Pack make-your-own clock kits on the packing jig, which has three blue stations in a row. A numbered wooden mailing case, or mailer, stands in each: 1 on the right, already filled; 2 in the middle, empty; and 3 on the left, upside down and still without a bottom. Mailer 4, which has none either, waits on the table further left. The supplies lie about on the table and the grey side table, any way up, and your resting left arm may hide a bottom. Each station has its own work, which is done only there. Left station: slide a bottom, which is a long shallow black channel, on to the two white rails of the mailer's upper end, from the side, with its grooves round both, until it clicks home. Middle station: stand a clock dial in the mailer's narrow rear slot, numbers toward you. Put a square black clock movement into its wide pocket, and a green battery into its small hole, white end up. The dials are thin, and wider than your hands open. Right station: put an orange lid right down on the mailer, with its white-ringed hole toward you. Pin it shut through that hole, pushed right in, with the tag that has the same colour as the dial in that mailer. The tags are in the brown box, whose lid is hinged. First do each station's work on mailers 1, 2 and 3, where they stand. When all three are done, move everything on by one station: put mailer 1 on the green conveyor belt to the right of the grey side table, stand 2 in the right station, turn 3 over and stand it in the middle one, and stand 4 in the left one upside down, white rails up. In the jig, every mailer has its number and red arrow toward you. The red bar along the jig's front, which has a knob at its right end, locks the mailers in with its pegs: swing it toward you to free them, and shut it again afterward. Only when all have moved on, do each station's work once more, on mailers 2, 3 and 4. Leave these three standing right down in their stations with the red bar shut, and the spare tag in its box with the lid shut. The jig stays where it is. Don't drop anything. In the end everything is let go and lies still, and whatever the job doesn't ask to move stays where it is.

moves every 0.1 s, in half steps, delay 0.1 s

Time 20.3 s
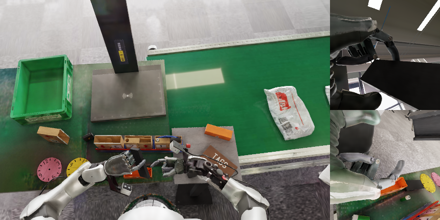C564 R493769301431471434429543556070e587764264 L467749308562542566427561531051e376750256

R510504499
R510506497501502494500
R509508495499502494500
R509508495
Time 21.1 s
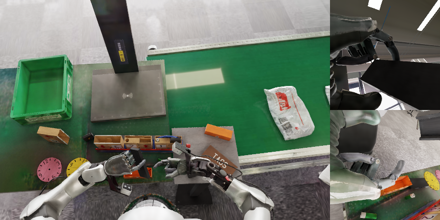C564 R496769300429475434431545557070e591763263 L467749308562542566427561531051e376750256

R502504500
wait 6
L497500508498496502490e500500500
L486504532494486503490e502500502
L469508564490474503490e502502502
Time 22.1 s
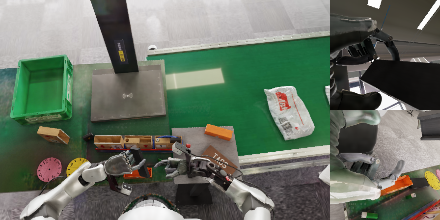C564 R496769300429475435432545557070e591763263 L467749310560543567425560528051e376750256

L448516593483462506490e504502504
L428520611477454507490e506502503
L405524622473444507490e506504503
L382530624468438504490e508504503
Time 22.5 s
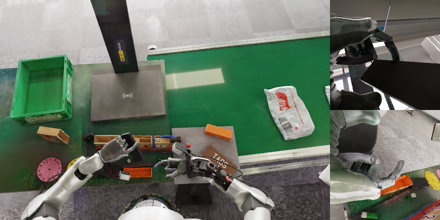C564 R496769300429475435432545557070e591763263 L455752329538555574419559497051e376750257

L360538615462434500490e508504503
L345546601458432499490e508504503
L338552579455432495490e508504503
L337558553452434489490e508504503
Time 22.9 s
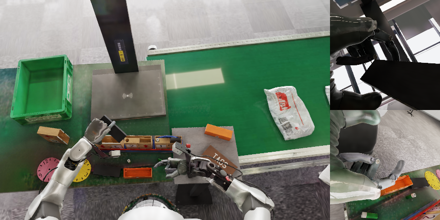C564 R496769300429475435432545557070e591763263 L426761352503576565433549445051e378751257

L344564526450436486490e508504501
L355568503450442484490e506504501
L377568484454448481490e506504501
L398564472458454481490e506504499
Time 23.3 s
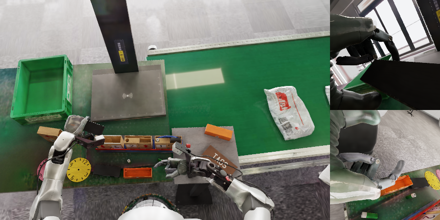C564 R496769300429475435432545557070e591763263 L395774356490594531469527409051e379752258

L421558465461464480490e506504501
L442548464468472482490e506504501
L460536470476480487490e504502502
L478522482485488492490e502502500
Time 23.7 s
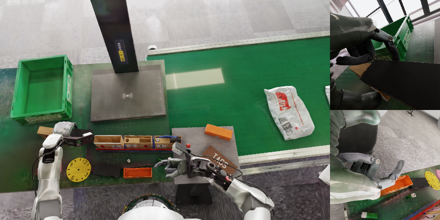C564 R496769300429475435432545557070e591763263 L380785349498600504495504400051e380753258

L491510493494494497490e500500500
hold
hold
hold
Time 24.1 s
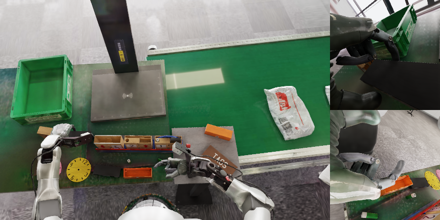C564 R496769300429475435432545557070e591763263 L379787348500600500499500400051e381753258

hold
L503512494e501504494
L509532487e506514483
L512540482e508516481
L509526487e505510487
